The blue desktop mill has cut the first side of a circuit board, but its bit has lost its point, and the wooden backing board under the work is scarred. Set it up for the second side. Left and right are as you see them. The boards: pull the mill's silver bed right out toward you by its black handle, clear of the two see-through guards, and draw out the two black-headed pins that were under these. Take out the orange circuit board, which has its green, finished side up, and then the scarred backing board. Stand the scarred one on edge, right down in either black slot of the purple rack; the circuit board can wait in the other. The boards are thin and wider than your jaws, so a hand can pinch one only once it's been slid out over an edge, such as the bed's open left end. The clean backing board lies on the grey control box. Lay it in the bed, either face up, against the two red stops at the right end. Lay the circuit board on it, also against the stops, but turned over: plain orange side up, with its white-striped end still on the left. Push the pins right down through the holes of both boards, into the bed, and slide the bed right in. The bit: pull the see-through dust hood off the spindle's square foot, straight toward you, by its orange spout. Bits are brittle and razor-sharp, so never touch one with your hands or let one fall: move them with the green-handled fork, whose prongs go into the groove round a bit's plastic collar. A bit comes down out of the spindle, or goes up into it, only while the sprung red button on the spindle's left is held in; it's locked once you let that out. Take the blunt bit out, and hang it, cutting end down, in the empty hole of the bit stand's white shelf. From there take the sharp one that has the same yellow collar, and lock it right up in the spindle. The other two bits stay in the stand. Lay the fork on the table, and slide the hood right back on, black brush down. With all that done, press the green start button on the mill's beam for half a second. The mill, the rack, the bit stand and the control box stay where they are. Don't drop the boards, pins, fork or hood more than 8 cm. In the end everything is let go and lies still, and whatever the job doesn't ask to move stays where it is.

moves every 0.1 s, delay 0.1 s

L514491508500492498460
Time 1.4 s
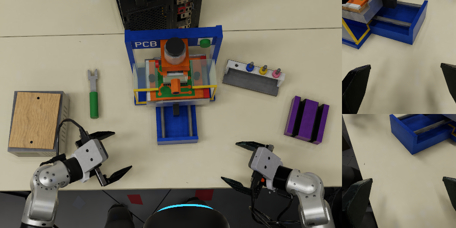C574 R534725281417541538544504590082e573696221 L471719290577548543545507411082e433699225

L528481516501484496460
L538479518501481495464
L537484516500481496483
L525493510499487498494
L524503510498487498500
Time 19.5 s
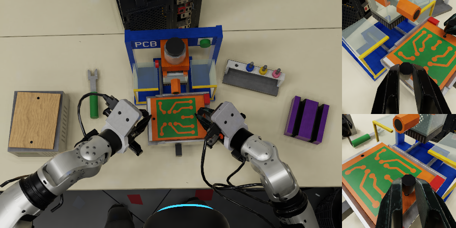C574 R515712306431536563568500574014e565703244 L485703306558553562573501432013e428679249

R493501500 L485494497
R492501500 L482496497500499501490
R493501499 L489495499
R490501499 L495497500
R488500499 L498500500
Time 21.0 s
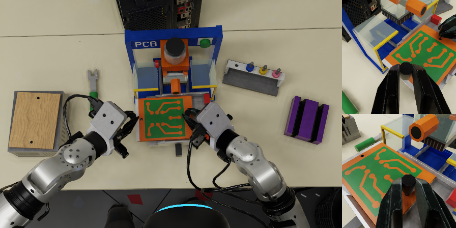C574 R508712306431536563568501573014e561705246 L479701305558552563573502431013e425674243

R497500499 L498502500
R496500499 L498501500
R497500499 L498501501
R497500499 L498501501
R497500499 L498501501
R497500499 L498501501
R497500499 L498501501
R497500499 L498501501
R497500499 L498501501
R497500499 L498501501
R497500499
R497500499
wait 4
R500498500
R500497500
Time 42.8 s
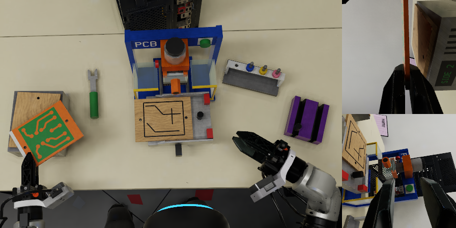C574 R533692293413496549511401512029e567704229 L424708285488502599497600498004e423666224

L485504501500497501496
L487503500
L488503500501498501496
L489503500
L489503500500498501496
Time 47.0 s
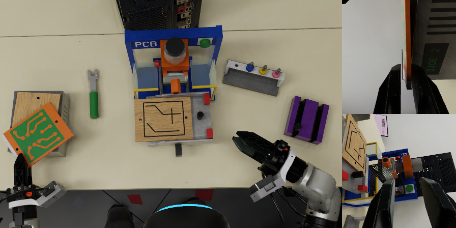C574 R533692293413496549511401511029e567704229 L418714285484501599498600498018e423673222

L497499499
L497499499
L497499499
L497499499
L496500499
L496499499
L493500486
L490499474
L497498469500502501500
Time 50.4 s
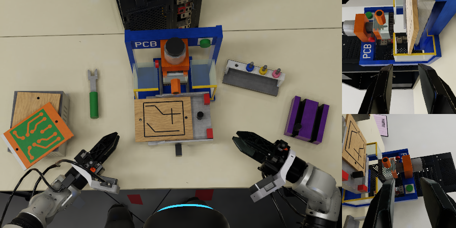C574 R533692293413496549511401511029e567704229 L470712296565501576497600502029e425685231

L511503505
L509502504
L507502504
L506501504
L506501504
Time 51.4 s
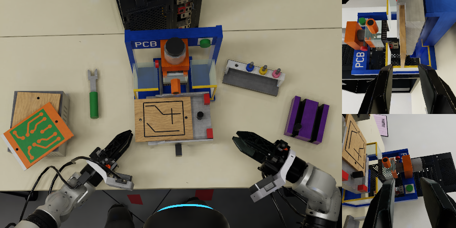C574 R533692293413496549511401511029e567704229 L476716298565501576497600501029e428691233

L499497502
L499497502
L499497502
L499497502
L499497502
L499497502
L499497502
L499497502
L499498501
L499498501
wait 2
L507498501
L514497503500499500500
L520498504
L521499503
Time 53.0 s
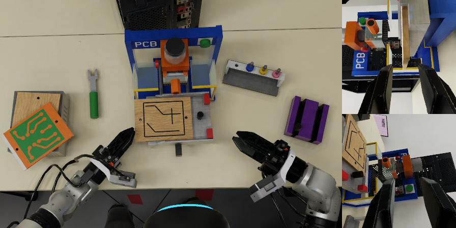C574 R533692293413496549511401511029e567704229 L479715300564500577497600502029e429692233

L514500501
L507500499
L503501499499500500471
L502501499499500500471
L502500499499500499484
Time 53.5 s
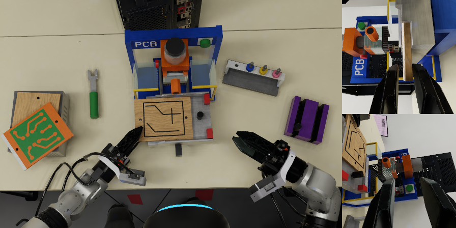C574 R533692293413496549511401511029e567704229 L483715301563501577497600501011e430695234

L502500499500501499495
L502500499500501499494
L502500499500500500494
hold
L502500499
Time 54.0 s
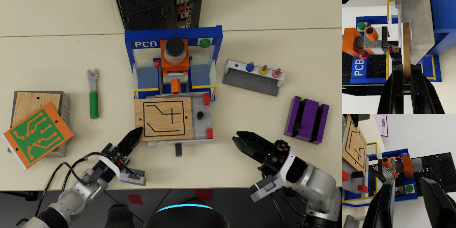C574 R533692293413496549511401511029e567704229 L483715301564501577497600501006e430695234

L502500499
L502500499
L501491498
L500482498
L498475487501501497494
L497474478502501494494
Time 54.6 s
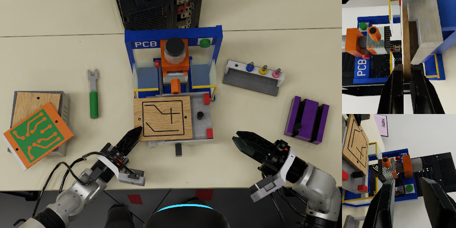C574 R533692293413496549511401511029e567704229 L482712300564502577495600501006e429693233

R494501503504497495500 L507471478504501492494
R489502506506495492500 L516468485505502491494
R487504506506494490500 L518470490505502492494
R492506503503496493500 L511483494502501496494
R494506502502497493500 L508486498
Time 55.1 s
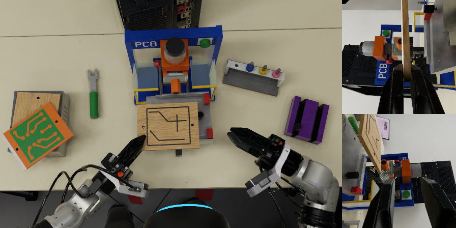C574 R531691295411499545504400505029e567704233 L485702293565494576504600505006e427689229

R494505503502497494500 L507486500
R493503503503497494500 L508484500501501498494
R494503502502497495500 L506486500
R496504502502497495500 L505489500
R496504502502497496500 L505490500
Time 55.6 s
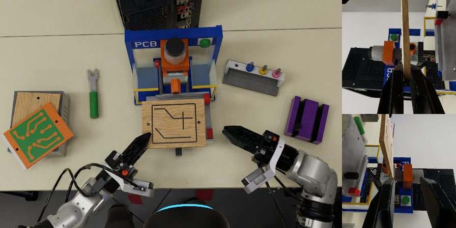C574 R528691296409504541496400500029e566703237 L488696293566492575505600506006e427689230

R496503502502498496500 L504490500
R496503501501498496500 L504491499
R496502501501498497500 L504491499
R497502501501498498500 L503494499
R499502501 L502496500
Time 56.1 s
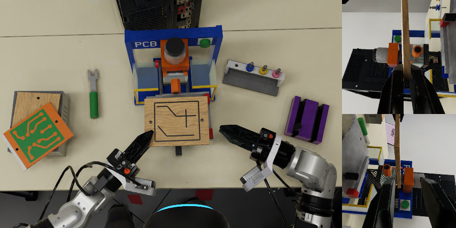C574 R527692297408506539492400497029e566703239 L490693293566492575505600506006e427689231

L501498499
L501498499
L501498499
hold
hold
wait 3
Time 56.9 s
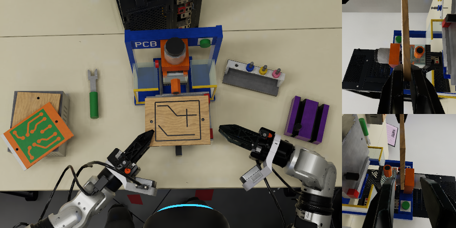C574 R526692297408507538491400497029e566703240 L490692293566491575506600507006e427689231

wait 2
R492501502
R485502504
R482502505500501501500
R489502504
R491501503
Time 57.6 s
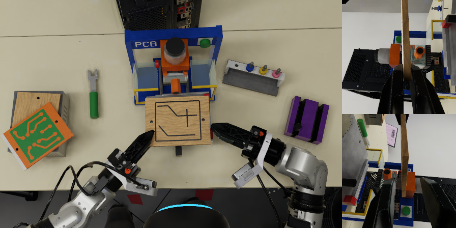C574 R522693298408507538491400497029e563705241 L490692293566491575506600507006e427689231

R491501503
R489500503
R490501503501500501500
R491501502
R491501502
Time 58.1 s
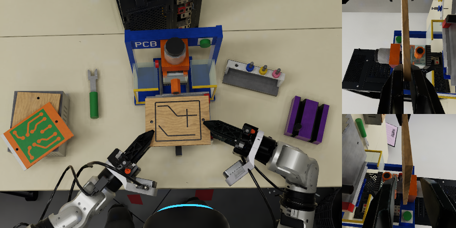C574 R518693300408507539492400497029e560706242 L490692293566491575506600506006e427689231

R492500501
R494499500
R496498500
R497498500500500502470
R498498500500500502470
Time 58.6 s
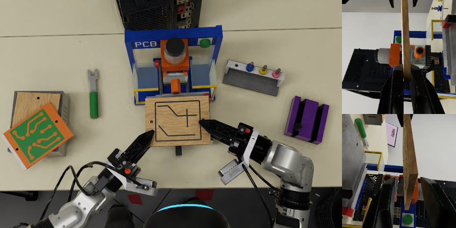C574 R516694300408507539491400496022e559707242 L490692293566491575506600506006e427689231

R498498499500500501484
R499498499500500501494
R499499499500500501494
R499499499500500501494
hold
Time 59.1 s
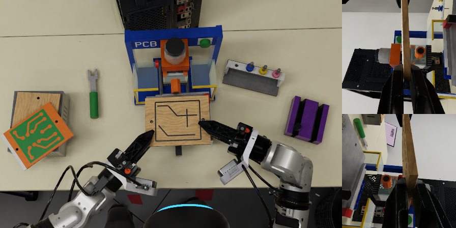C574 R516694300408506539492400496006e558707242 L490692293565491575506600507006e427689231

hold
hold
hold
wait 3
L500501500500500499524
L500500500500500499524
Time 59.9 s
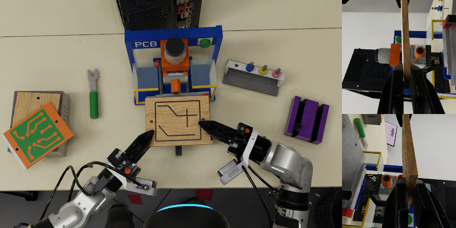C574 R516694300408506539492400497006e558707242 L490692293565491575506600507009e427689231

L500501500500500499518
hold
hold
hold
hold
hold
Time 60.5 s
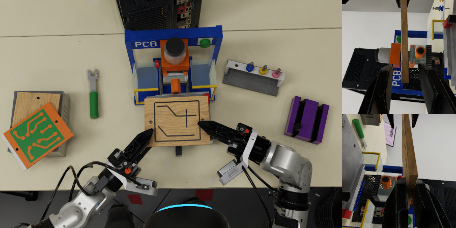C574 R516693300408505539493400496006e558707242 L490692293565490575507600507029e427689231

hold
L486501497
L473503494
L464505492500498501500
L463504491501496499500
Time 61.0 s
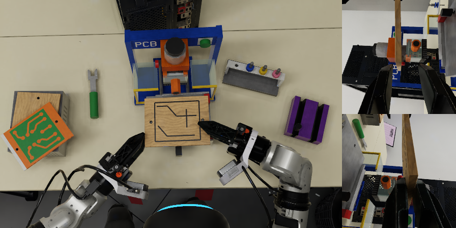C574 R516693300408505539493400496006e558707242 L484694291565492576506600505029e425683228

L470504492501495499500
R509502499497502504494 L470506492502494499500
R519504497493505508494 L468509491502493500500
R525504497492507510494 L465512490501492501500
R526501497493507511494 L465512490500492501500
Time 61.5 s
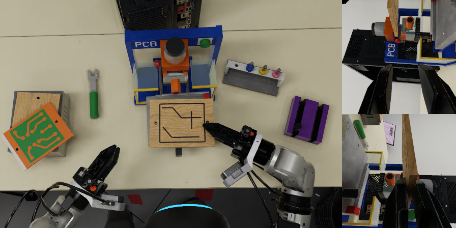C574 R519695299409503541498400502006e559708239 L470699285558492581506600505029e423673223

R526501498493507511494 L464513489500492501500
R527502498492507511494 L463514489499492502500
R527502497492507511494 L463515489499491502500
R527502497491508511494 L462516488499491502500
R527502497491508510494 L462516487499490502500
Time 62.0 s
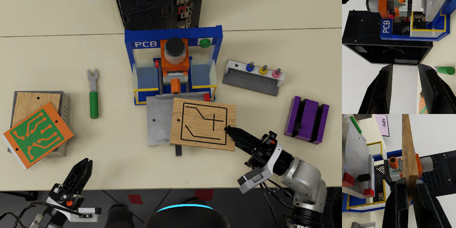C574 R530698297414495551515402515006e562707232 L455704280548493587504600506029e423669221

R528502497491508511494 L460516487498488502500
R529502497491508511494 L459515488497486502500
R527502497492508511494 L462513490497486502500
R529502497491510512494 L461511490497484502500
R532503497490511513494 L459512488497481502500
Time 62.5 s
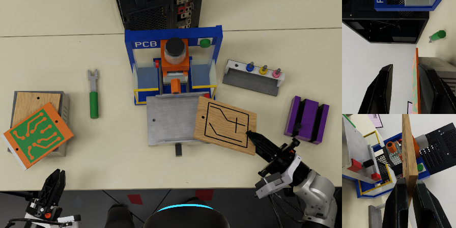C574 R541700294421490561532409527006e565705225 L439709275532494595502600505029e424670218

R534503499489513514494 L456511488497478502500
R532502500489514514494 L454510489497478503500
R530502501489515514494 L454510489496478503500
R527500501490516513494 L453510489496478503500
R518499501494511508494 L468507492497485502500e503504489
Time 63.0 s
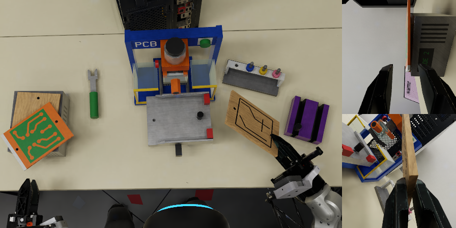C574 R553702293437487577556424533006e565703217 L422713271501498600500600502029e425672215

R518499501494511508494 L477504503497488503500e502504493
R520500501492513510494 L483501515498490503500
R523500501490516512494 L490498525498493502500
R523500502489516512494 L498497529498496501500
R522499503490516511494 L500499519
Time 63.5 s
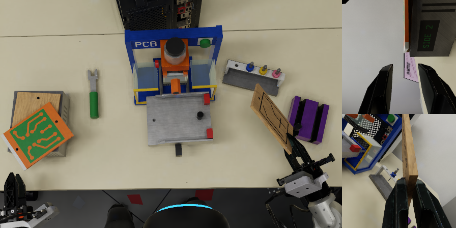C574 R560703293456489589574439529006e564702211 L415714276485499599498600500029e425674213

R522500503489516511494 L498501508
R522500502489517511494 L497501501
R522501502489517511494 L497501499
R521500501489517511494 L497501499
R521500501489516510494 L497500499
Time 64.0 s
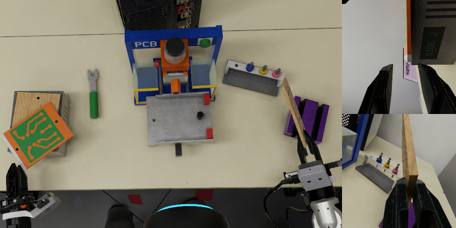C574 R568703295480498598590459517006e563700207 L415713279485500599498600499029e425674215

R521500501488516510494 L497500499
R522501501488517510494 L498500499
R522502500488517510494 L498500500
R522501500489517510494 L497500500
R521502500489516510494 L497500500
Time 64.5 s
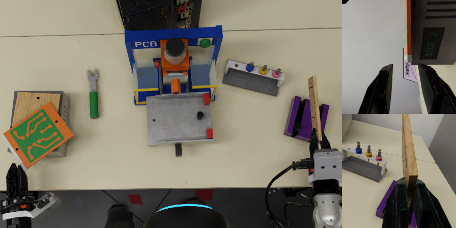C574 R575703296504514599598478500006e566698208 L416713279485500599498600499029e425674215

R521505500489516510494 L497501499
R519510500488516511494 L497501499
R516513499489515510494 L497501499
R512511498492511506494 L497501499
R510511497494509504494 L497501499
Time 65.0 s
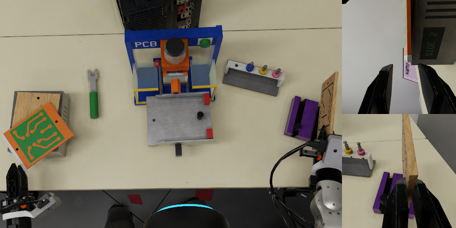C574 R580706298520531593598494481006e569700216 L416713279485500599498600499029e425674215

R508510497495507503494 L497501499
R507509498496506503494 L498500500
R506508498497505503494
R505508499497505503494
R504509499497505502494
